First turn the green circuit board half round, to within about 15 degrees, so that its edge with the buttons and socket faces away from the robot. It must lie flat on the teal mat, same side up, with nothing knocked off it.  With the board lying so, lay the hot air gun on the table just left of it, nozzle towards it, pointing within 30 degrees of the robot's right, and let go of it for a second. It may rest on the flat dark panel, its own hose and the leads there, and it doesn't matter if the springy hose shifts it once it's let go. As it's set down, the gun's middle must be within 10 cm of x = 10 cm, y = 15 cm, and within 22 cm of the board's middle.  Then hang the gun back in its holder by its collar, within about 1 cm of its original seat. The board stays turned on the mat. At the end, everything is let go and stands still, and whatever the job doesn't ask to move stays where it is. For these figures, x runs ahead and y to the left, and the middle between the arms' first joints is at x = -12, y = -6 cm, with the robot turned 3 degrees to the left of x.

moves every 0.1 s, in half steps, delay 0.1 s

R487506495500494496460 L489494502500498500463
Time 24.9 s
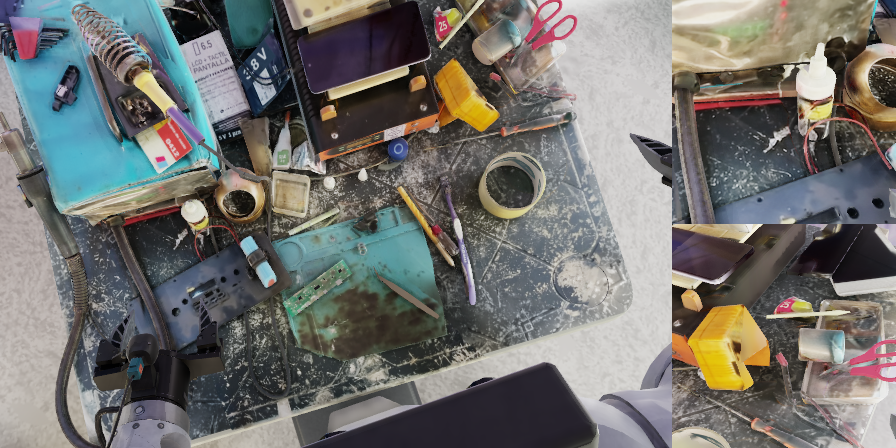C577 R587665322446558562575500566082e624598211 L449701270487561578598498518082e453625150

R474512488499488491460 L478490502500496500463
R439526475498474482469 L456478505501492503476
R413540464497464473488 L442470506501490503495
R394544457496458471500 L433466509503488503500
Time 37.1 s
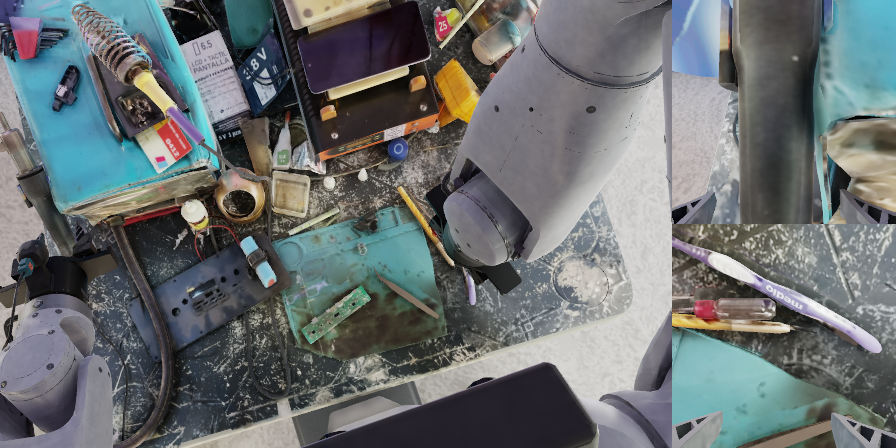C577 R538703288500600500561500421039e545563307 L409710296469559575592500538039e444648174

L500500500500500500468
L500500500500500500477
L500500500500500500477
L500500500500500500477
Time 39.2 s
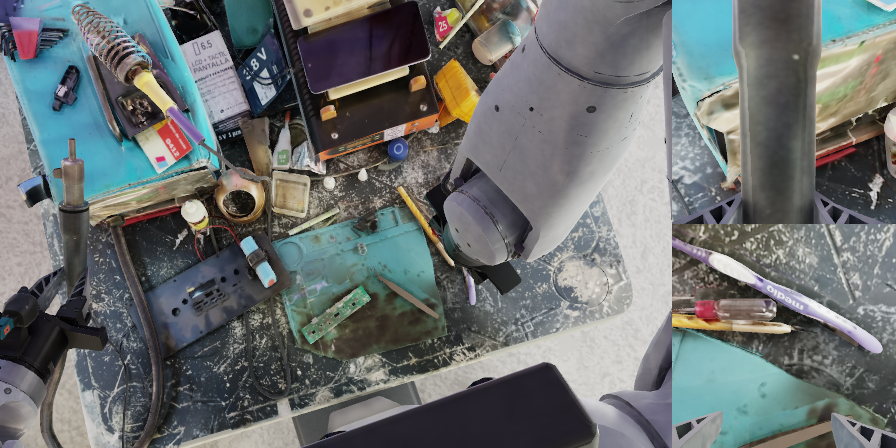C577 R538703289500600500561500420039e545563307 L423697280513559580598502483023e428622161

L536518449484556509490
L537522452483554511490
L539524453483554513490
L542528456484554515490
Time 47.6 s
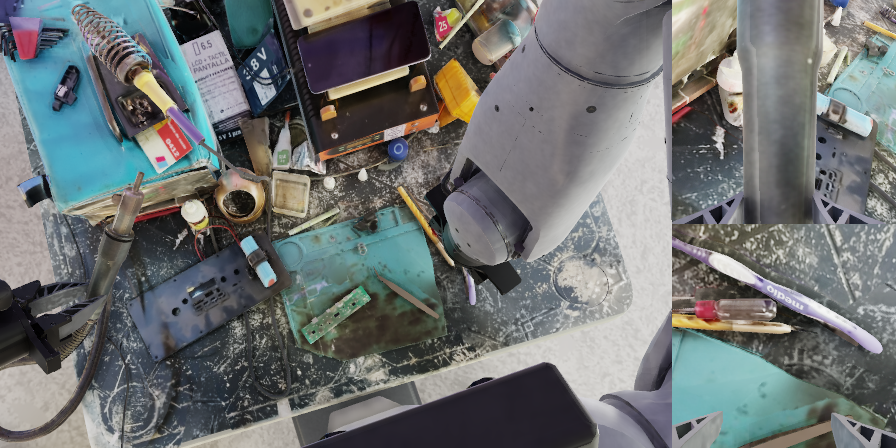C577 R538703289500600500561500420039e545563307 L428698275563558553576469444023e409616181

L462498533509446493490
L463500536510444495490
L465498536510444497490
L465496538511444498490
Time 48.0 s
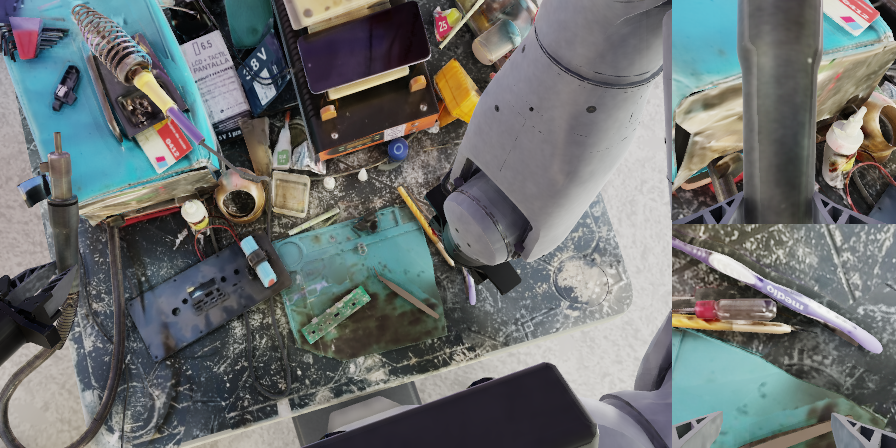C577 R538703289500600500561500420039e545563307 L418697283538551577592469475023e414618174

L468500539510446497490
L470502542509450499490
L484512539499462504490
L495522532489472507490
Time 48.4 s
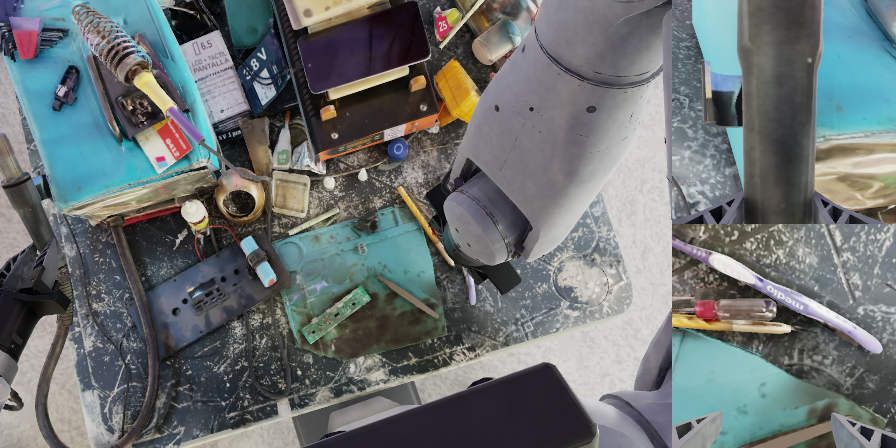C577 R538703289500600500561500420039e545563307 L411699290506549587595471510023e422626169

L502518524490486505490
L506510519492494504490
L500502511
L504494508
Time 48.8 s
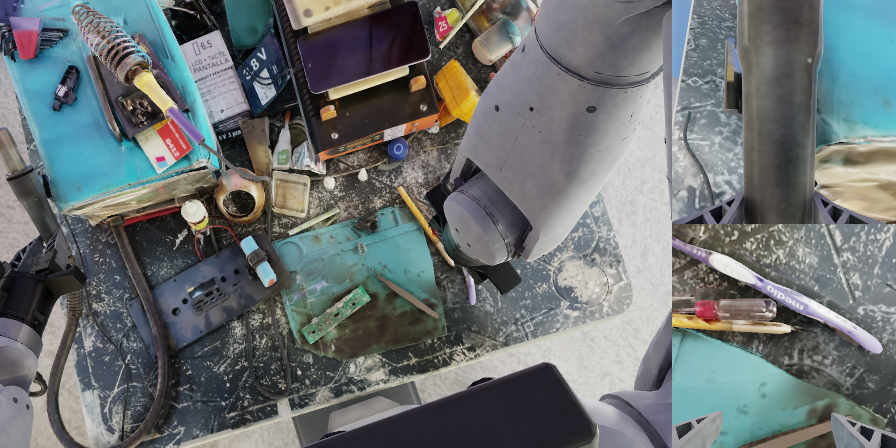C577 R538703289500600500561500420039e545563307 L410703293496556583595475521023e424631171

L500496504
L499496504
L499496504
L499496504
L499496504
L499496502
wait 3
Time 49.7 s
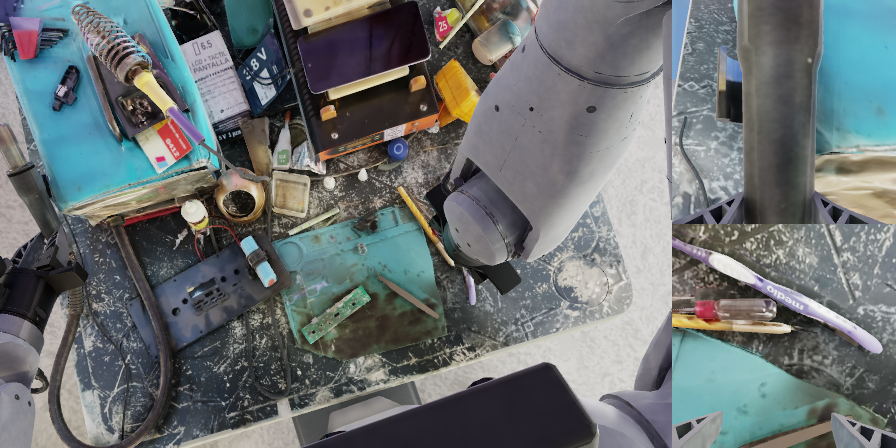C577 R538703289500600500561500420039e545563307 L410703294496555583595475521023e424631171

hold
L499508502498502499490
L501514503
L500520506
L500522506
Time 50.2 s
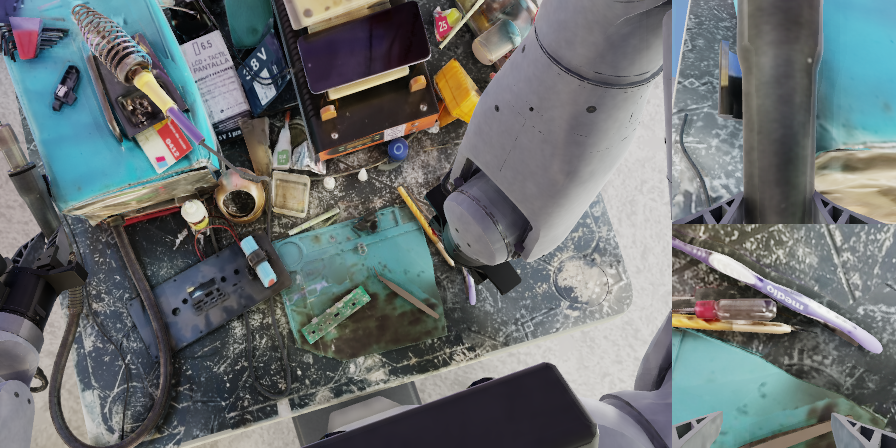C577 R538703289500600500561500420039e545563307 L410704294496556583595476521023e424632172

L496522505
L496520505
L497518503
L500514500
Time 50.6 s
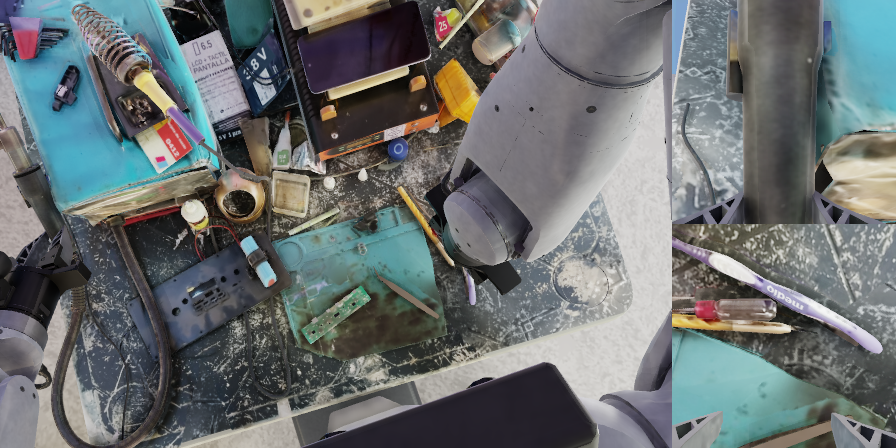C577 R538703289500600500561500420039e545563307 L409708295496556583595476521023e425634174

L500508500
L500504500
hold
hold
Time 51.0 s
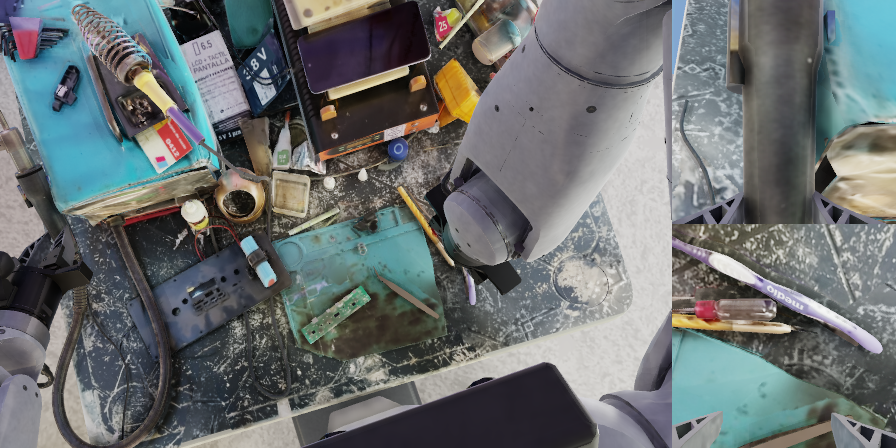C577 R538703289500600500561500420039e545563307 L410709295496556583595475521023e425635175

hold
hold
L501502498498500499521
L501502498498500499521
L500502500500500500518
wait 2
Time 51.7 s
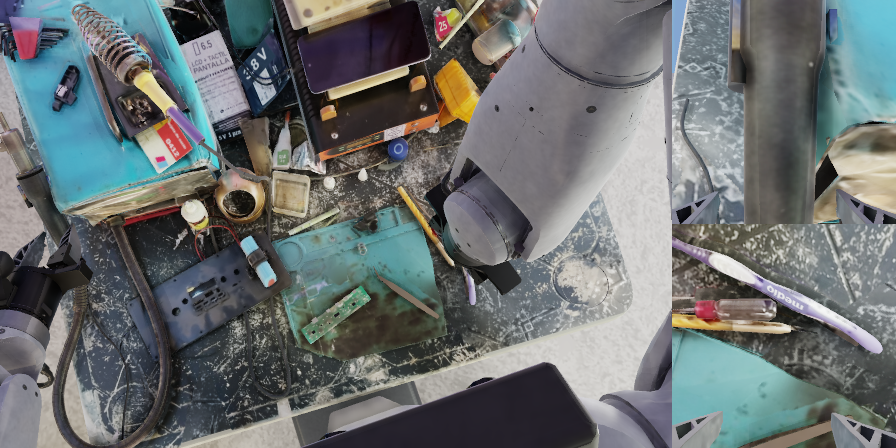C577 R538703289500600500561500420039e545563307 L409709295496556583595475521043e425635175

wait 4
L500492489
L499482478
L499464457
L498452442
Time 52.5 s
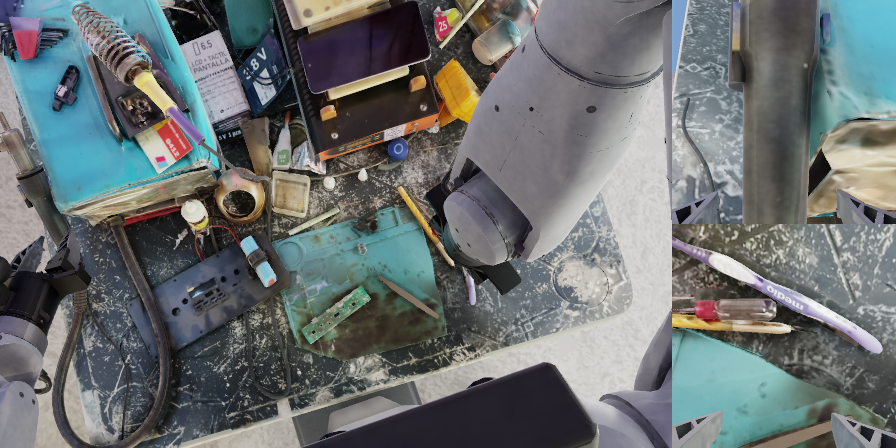C577 R538703289500600500561500420039e545563307 L410707293497556583595475521043e425632172

L498454437
L498458442
L500470460
L500480472
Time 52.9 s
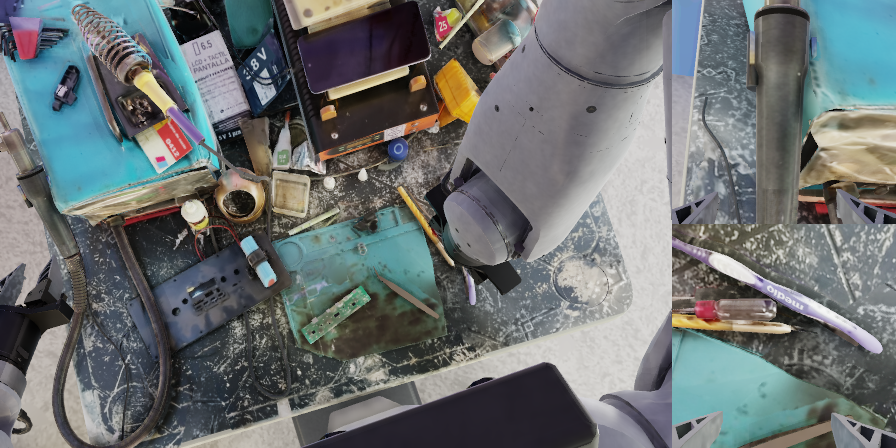C577 R538703289500600500561500420039e545563307 L409698282496556583595475521043e425622163

L500490487
L500498496
hold
hold
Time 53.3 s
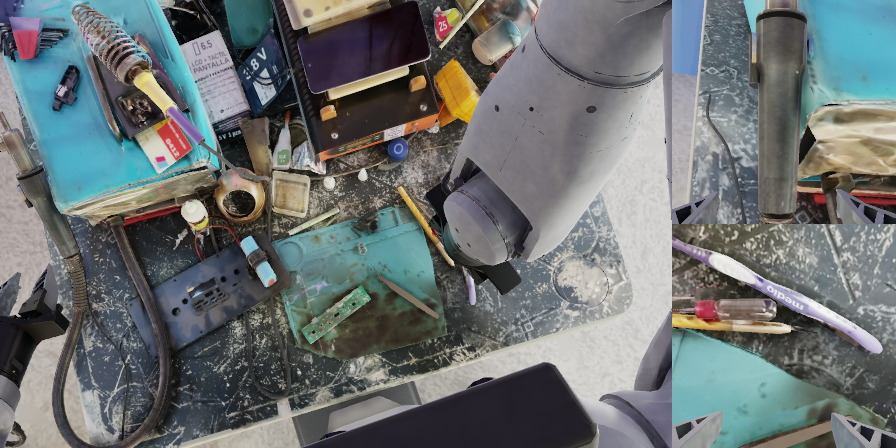C577 R538703289500600500561500420039e545563307 L409696280497556583595475521043e426619161

hold
hold
hold
hold
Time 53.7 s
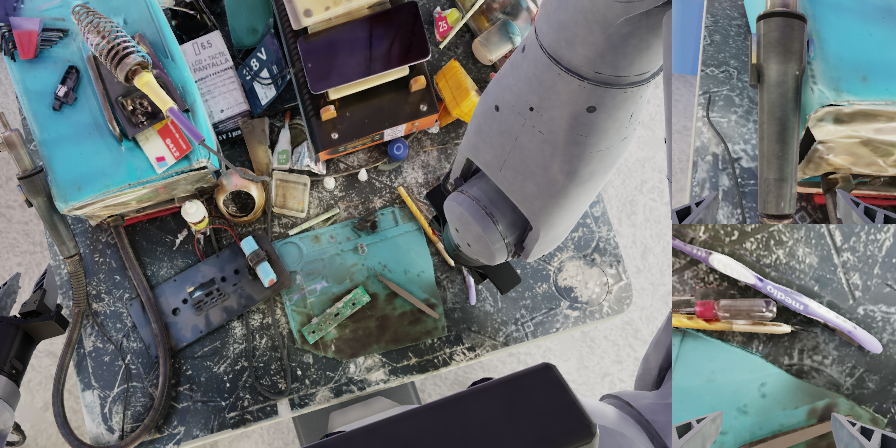C577 R538703289500600500561500420039e545563307 L409696280497556583595475521043e426619161

hold
hold
hold
hold
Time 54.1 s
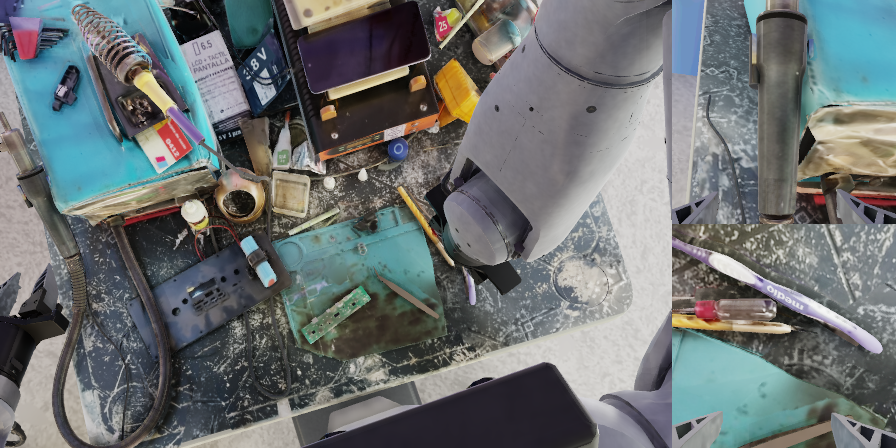C577 R538703289500600500561500420039e545563307 L409696280497556583595475521043e426619161

hold
hold
hold
hold
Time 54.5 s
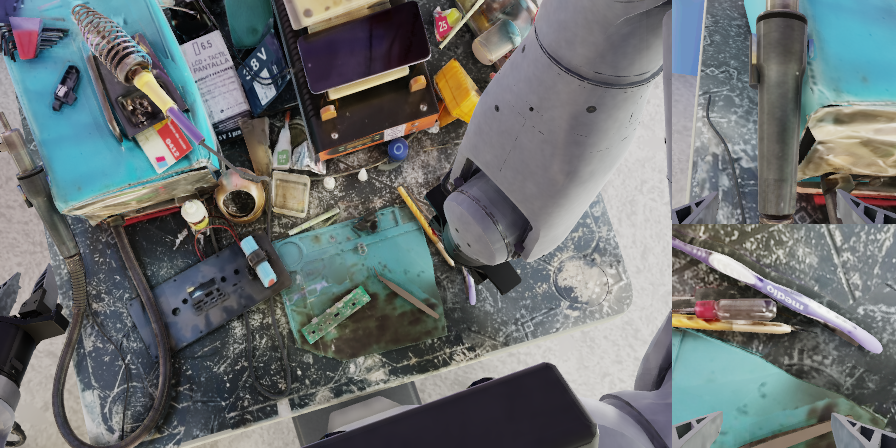C577 R538703289500600500561500420039e545563307 L409696280497556583595475521043e426619161

done
